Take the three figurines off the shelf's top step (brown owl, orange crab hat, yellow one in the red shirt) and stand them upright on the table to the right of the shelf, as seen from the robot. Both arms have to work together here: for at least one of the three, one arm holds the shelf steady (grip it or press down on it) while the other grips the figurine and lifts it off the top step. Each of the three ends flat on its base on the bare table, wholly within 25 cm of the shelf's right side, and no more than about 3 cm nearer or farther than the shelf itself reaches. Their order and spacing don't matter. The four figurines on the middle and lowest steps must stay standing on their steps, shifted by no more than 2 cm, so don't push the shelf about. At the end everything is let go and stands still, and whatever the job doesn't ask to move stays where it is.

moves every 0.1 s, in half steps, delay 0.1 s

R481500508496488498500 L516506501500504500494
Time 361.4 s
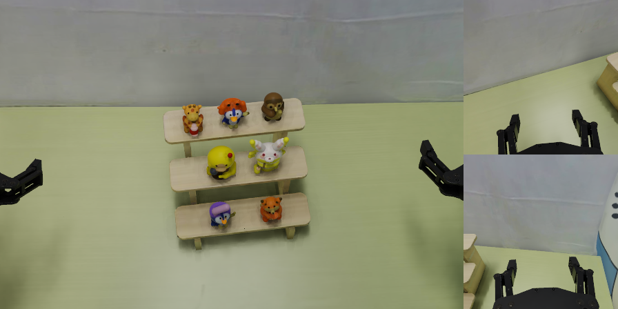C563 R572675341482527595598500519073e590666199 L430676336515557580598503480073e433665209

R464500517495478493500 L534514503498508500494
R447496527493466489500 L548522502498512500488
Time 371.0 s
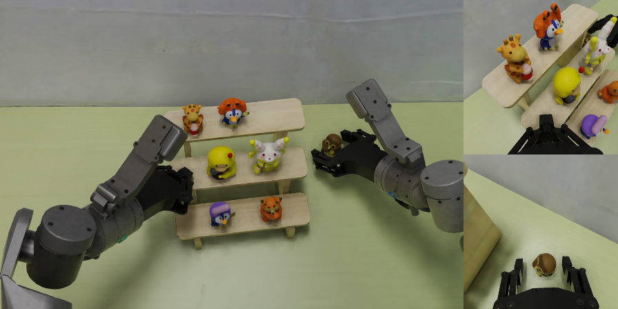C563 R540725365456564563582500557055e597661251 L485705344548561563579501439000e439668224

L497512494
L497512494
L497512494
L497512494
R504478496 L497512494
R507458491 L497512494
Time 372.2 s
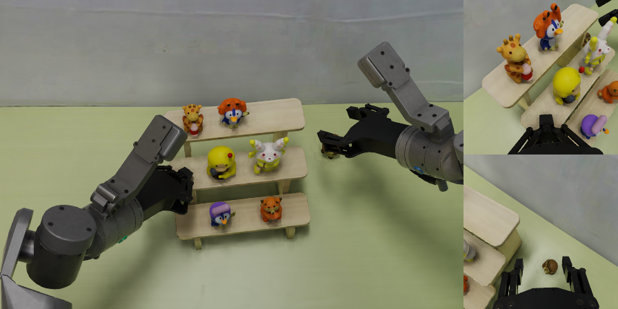C563 R539695361448565556573500568055e608655253 L485705344548561563579501439000e439668224

R472396495502470500500 L497512494
R462416497502466498500 L497512494
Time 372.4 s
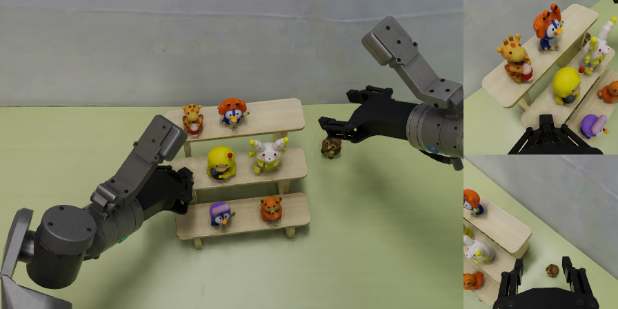C563 R537686360443564551568501574055e611652256 L485705344548561563579501439000e439668224

R444454495502458498500 L497512494
R430476494502452498500 L497512494
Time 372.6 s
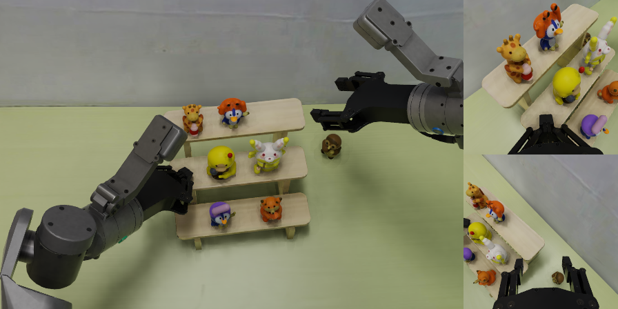C563 R530678359435564541553500585055e611646263 L485705344548561563579501439000e439668224

R424492491500450498500 L497510494
R420490493500448500500 L497510494
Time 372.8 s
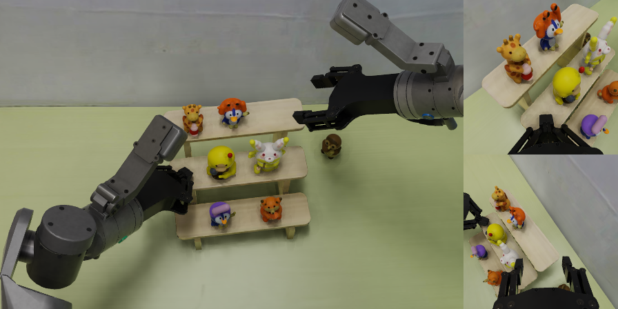C563 R522678357428564527536500593055e608641270 L485705344548561563579501439000e439668224

R436492496500458498500 L497512494
R450494499500468498500 L497512494
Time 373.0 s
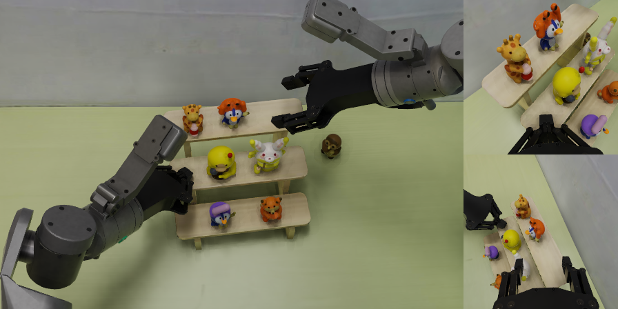C563 R514677356425564515519500598055e603637276 L485705344548561563579501439000e439668224

R476494502500484500500 L496510496
R494496503 L496510496
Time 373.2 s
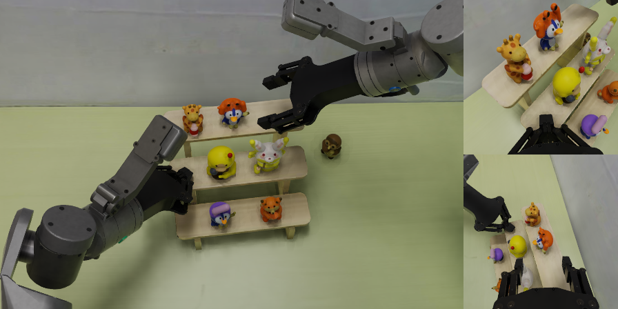C563 R511677356424564509512500599055e599635279 L485705344548561563579501439000e439668224

L496510496
L496510496
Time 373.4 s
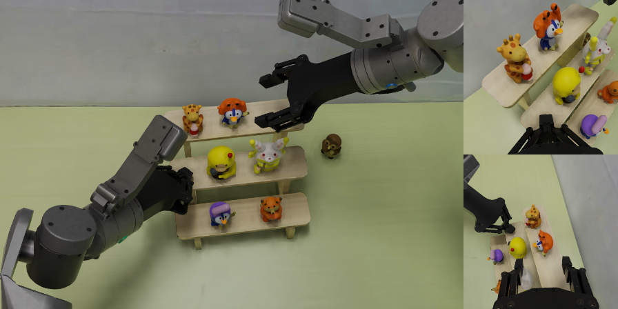C563 R511677356424564510512500599055e598635279 L485705344548561563579501439000e439668224

L496508496
L496508496
L496508496
L496508496
L496508496
L496508496
R482518504 L496506496
R461536507 L498506496
R451542504 L498506498
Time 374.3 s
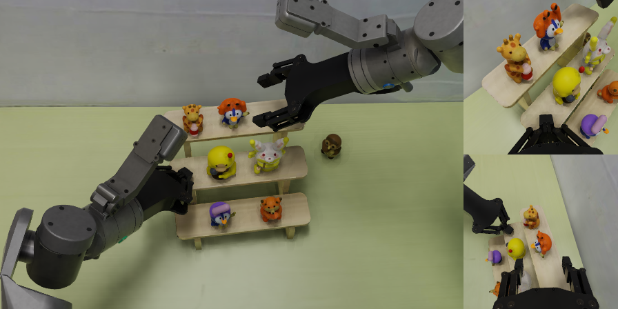C563 R508680357424564510513500599055e595635280 L485705344548561563579500439000e439668224

R457538504 L498506498
R474524502 L498506498
